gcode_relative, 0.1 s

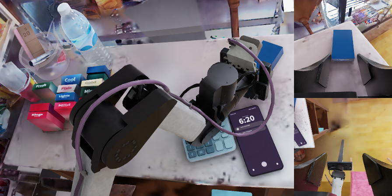R 280 -356 313, 46 1 -89, -1 -100 -2, 87. L 436 -20 25, 85 -48 -23, -48 -88 7, 63. Camera 5 2 699, 44 31 -84, 14 -95 -27

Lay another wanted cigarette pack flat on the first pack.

T2 G91 G1 X-3.0 Y2.1 Z8.3 A0.7 B0.5 C-0.1 S62.4
